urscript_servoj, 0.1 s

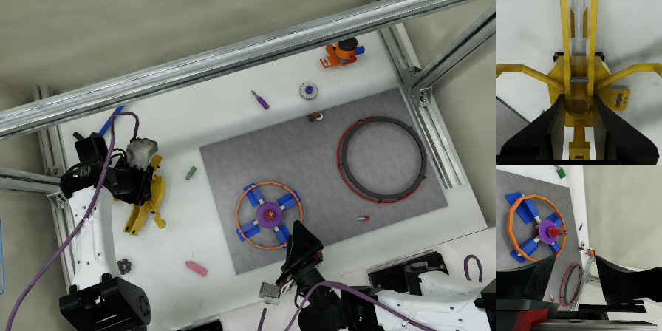R joints 83 82 35 13 57 -44, 193 -29 145, 90 33 -30, 36 -14 92, 86. L joints 3 123 101 -64 17 41, 405 307 68, 10 -29 -95, 62 77 -17, 30. Camera 233 70 956, 18 -5 -98, -28 -96 0
servoj([1.4408, 1.4362, 0.6090, 0.2195, 1.0034, -0.7639]) # right
rq_move(1) # right
servoj([0.0599, 2.1502, 1.7626, -1.1157, 0.2898, 0.7086]) # left
rq_move(166) # left

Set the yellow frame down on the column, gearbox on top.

servoj([1.2759, 1.4089, 0.5440, 0.5825, 0.6130, -0.9832]) # right
rq_move(0) # right
servoj([0.0499, 2.0527, 1.7355, -1.1225, 0.4494, 0.4547]) # left
rq_move(255) # left
